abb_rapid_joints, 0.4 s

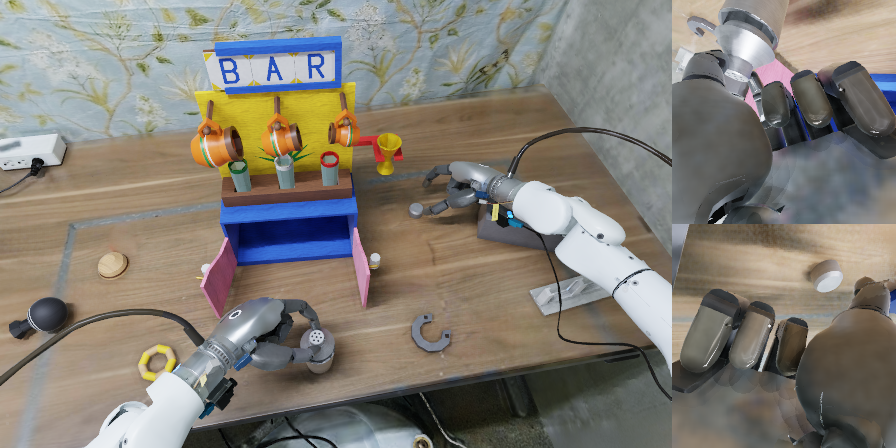R joints -39 -50 -25 -76 -12 4 18, 643 -296 50, 12 49 -87, -94 34 6, 66, tips -62 -122 237, -62 -204 238, -22 -139 139, -2 -145 133, 13 -153 127. L joints 73 52 23 -128 18 3 -7, 364 7 109, -16 -68 -71, 99 -15 -8, 22, tips -51 154 216, -52 188 218, -21 150 135, -3 156 125, 14 163 110. Camera 108 26 793, 57 -12 -82, -20 -98 0
T_ROB_R: MoveAbsJ [-39.4,-49.7,-24.7,-76.1,-11.6,4.3,17.9], vmax, fine, tool0;
T_ROB_R: g_MoveTo 66.2;
T_ROB_R: Set_thumb [-62.3,-122.4,236.7];
T_ROB_R: Set_index [-61.7,-203.7,237.8];
T_ROB_R: Set_middle [-21.6,-139.5,139.5];
T_ROB_R: Set_ring [-1.9,-144.7,133.5];
T_ROB_R: Set_little [12.7,-153.3,126.5];
T_ROB_L: MoveAbsJ [73.1,51.6,22.6,-127.5,18.0,2.7,-6.6], vmax, fine, tool0;
T_ROB_L: g_MoveTo 22.3;
T_ROB_L: Set_thumb [-50.8,154.2,216.5];
T_ROB_L: Set_index [-51.8,188.5,217.5];
T_ROB_L: Set_middle [-20.6,150.5,135.3];
T_ROB_L: Set_ring [-3.0,156.5,125.4];
T_ROB_L: Set_little [14.2,163.4,110.0];

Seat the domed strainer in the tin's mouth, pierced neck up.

T_ROB_R: g_MoveTo 68.7;
T_ROB_R: Set_thumb [-62.2,-122.7,236.8];
T_ROB_R: Set_index [-61.5,-203.3,237.8];
T_ROB_L: MoveAbsJ [72.8,51.1,23.6,-125.7,18.7,1.5,-5.9], vmax, fine, tool0;
T_ROB_L: g_MoveTo 0.0;
T_ROB_L: Set_index [-51.7,188.3,217.5];
T_ROB_L: Set_ring [-2.9,156.4,125.6];
